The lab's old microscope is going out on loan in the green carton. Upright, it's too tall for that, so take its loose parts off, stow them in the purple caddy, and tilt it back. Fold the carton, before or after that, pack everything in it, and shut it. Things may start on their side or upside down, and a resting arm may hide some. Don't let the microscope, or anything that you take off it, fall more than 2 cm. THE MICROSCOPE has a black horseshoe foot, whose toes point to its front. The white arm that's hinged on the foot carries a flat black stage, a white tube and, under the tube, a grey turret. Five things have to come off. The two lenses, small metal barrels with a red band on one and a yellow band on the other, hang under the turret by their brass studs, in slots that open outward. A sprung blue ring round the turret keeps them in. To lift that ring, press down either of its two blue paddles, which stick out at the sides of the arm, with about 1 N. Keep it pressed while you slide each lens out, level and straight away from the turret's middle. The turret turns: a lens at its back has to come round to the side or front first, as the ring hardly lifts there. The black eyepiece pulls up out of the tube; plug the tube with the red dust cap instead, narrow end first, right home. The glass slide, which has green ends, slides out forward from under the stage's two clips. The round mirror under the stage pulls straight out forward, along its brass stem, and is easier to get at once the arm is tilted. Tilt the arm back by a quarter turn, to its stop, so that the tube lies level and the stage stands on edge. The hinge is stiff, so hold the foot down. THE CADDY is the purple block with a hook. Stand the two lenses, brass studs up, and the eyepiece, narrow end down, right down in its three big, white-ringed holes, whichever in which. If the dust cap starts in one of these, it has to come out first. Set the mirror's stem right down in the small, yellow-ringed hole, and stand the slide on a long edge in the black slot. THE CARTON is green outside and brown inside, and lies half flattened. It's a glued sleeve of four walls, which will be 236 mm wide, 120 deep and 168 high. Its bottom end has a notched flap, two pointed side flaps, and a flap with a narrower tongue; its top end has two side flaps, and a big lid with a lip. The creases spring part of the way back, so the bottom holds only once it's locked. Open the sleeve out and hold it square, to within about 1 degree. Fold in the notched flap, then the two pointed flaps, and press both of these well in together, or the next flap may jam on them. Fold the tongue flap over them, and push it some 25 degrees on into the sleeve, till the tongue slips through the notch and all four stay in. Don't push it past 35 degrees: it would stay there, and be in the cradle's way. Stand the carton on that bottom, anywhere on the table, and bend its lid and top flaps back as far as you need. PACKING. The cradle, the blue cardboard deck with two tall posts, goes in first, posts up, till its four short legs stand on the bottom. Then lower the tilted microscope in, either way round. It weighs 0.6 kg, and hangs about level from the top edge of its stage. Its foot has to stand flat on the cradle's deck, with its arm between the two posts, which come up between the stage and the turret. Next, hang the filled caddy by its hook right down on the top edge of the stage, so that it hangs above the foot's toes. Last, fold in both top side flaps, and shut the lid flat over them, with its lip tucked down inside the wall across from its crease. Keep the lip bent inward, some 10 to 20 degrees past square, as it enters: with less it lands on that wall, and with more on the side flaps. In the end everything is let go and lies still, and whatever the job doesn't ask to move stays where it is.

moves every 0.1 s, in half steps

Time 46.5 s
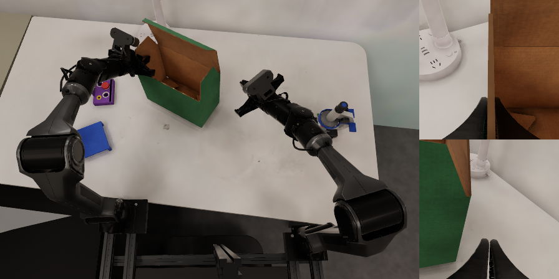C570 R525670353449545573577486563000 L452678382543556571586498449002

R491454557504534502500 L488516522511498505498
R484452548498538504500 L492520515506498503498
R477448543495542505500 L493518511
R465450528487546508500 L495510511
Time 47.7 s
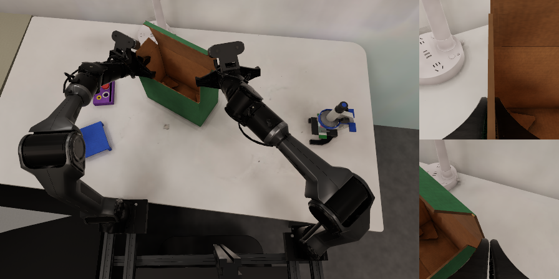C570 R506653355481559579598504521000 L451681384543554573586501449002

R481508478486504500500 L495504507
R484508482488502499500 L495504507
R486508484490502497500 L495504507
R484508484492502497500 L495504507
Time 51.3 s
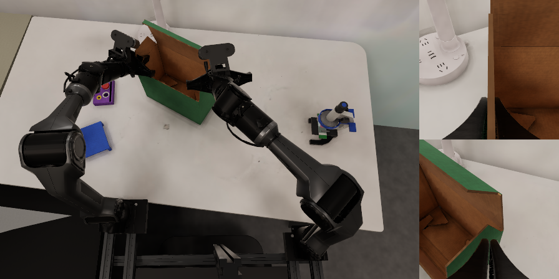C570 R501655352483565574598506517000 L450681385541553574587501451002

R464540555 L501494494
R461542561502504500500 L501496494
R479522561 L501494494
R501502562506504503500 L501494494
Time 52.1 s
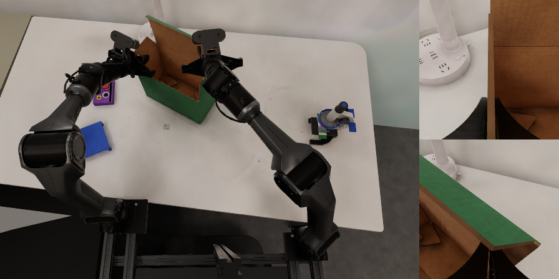C570 R498661368485566574599505516000 L450681385540553575587502451002

R533498555 L503496494
R535504554 L505496493
R525502539 L505494493
R517500524 L503494494
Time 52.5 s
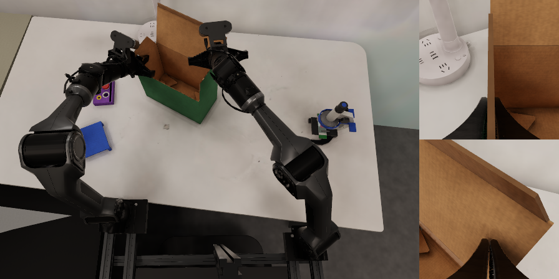C570 R502662374485566574599505516000 L450681385540553575587502451002

R484500500 L503496494
R458502483 L505494493
R460502485 L505494493
R449504474 L505496493
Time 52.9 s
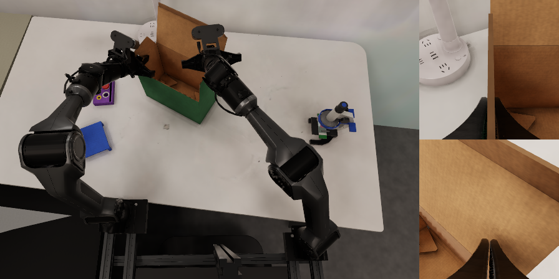C570 R496663372484566574598505517000 L450681385540553575587502451002

R442502471 L503496494
R459500479 L503496494
R453502475 L505494493
R444504468502504502500 L505494493
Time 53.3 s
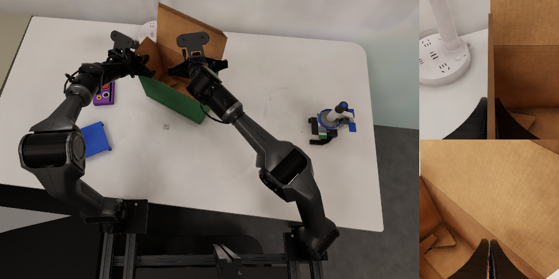C570 R487665368484565574598505517000 L450681385540553575587502451002

R461502476 L505494493
R475518473 L503494494
R486534469 L503496494
R511524471 L505496493
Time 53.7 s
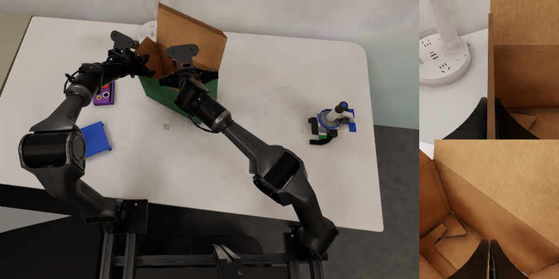C570 R482671362486567573599504515000 L450681385540553575587502451002

R525500473 L505494493
R537472475505500505500 L505494493
R544462477505500505500 L503494494
R550468478504500504500 L503496494
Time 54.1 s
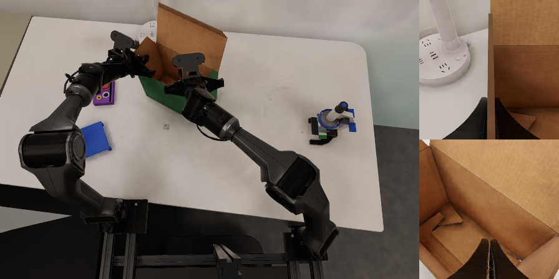C570 R486670356485567573599505516000 L450681385540553575587502451002

R554478481 L503496494
R557486485 L505494493
R553490490 L505496493
R547492492 L505496493
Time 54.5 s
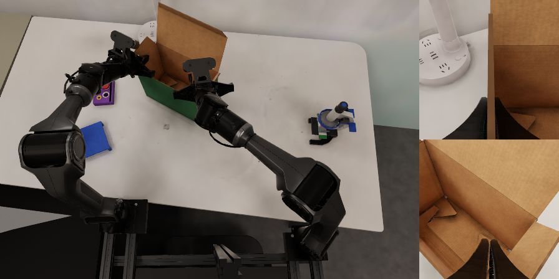C570 R492669352484567573598505517000 L450681385540553575587502451002

R536492500 L503494494
R532494502 L503494494
R530496502 L505494493
R530498500 L505496493
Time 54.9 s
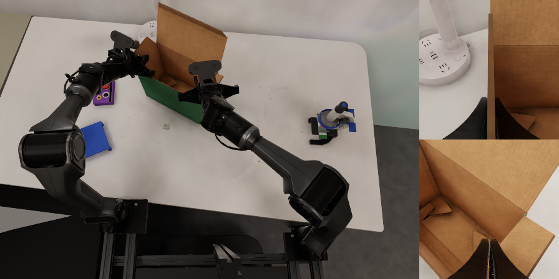C570 R496669350484566573598505517000 L450681385540553575587502451002

R530500498 L505496493
R526500497 L505496493
R526500497 L505494493
R520498500 L505494493
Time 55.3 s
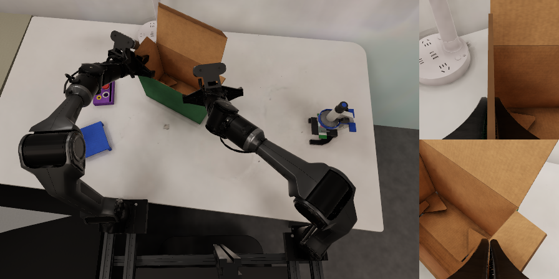C570 R498670349485566573599505516000 L450681385540553575587502451002

R516496502 L504496496
R513496505 L504496496
R513496505 L504494496
R509496505 L504496496
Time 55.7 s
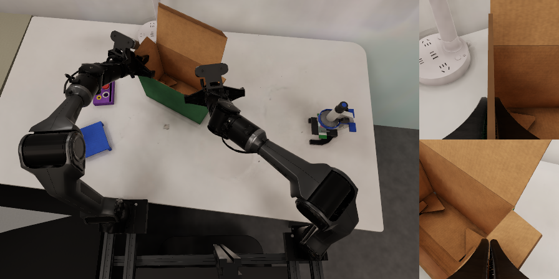C570 R499670349485566574599505516000 L450681385540553575587502451002

R506496503 L504496496
R506496503 L505496495
R506496503 L505496495
R506496503 L505494495
R504496502 L504496496
R504496502 L504496496
R502496502 L504496496
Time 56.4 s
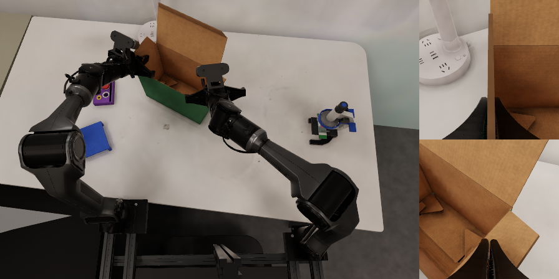C570 R500669350485565574599505515000 L450681385540553575587502451002

L504496496
L504496496
L505496495
L505496495
L504496496
L504496496
L504496496
L504496496
L504496496
L504496496
L505496495
L505496495
L504496498
R520484485500502500540 L504496498500502498524
R539466469500504500540 L504496498500502498524
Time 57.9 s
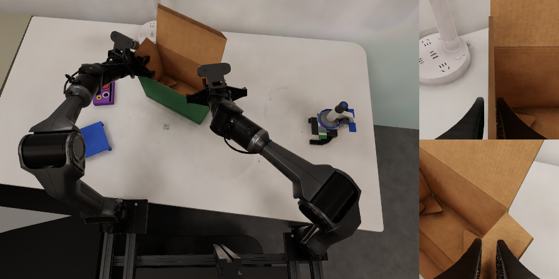C570 R502668349485565575599506515021 L450681384540553575587503451016

R544462467498506500540 L504494498500502500516
R562480483496516498520 L501478492
R578506497492524497506 L497464488
R593522505490532497500 L494448485
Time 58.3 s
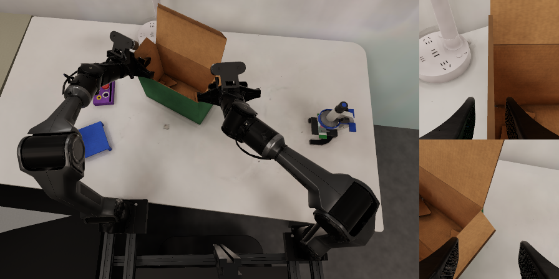C570 R511663347490565575600506508051 L449680383539554574587503451024

R567520504492524499500 L499454488
R567516502494526501500 L494450481
R573516501494528501500 L486448469
R587516502494534501500 L481444460
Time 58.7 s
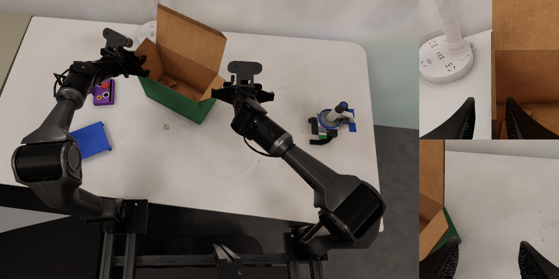C570 R522665348500567574600507494051 L447673380539553575587504452024

R597516499494536499500 L468452453500498498523
R598516496496536498500 L460464448494494497523
R596514495496536498500 L454472449492492497511
R592514491496536498500 L444488450488486497500
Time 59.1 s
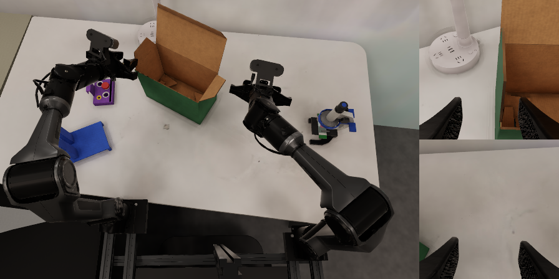C570 R536667349514568572597507475051 L439667373537555575589502455046

R589512487496534498500 L436502451486482500500
R587512486498534498500 L430510452484478500500
R567510488498526498500 L449508464486484500500
R567510486498528498500 L449508462486482500500
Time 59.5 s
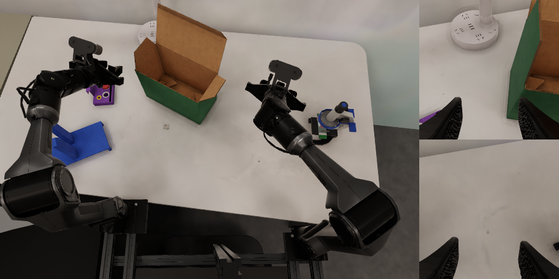C570 R548668348524569569592507461051 L429669367528561575594500465047

R572510481498530498500 L442508456486480500500
R582510478498534498500 L436512449484476498500
R564508482498526496500 L451508459488482499500
R564506478498526496500 L453508457488480499500
